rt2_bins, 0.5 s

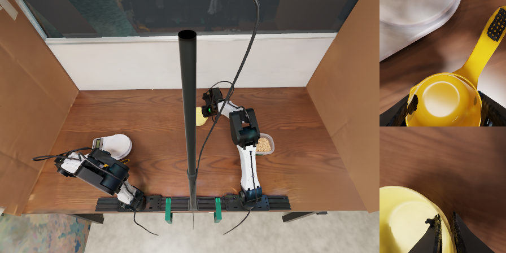R 524 -80 37, 43 34 -84, 28 -93 -24, 10. L 144 430 68, 32 -18 -93, -37 -93 5, 63. Camera -193 4 959, 56 1 -83, 0 -100 -1

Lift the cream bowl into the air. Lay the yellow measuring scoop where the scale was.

0 128 128 128 128 128 128 255 128 128 128 128 129 128 109
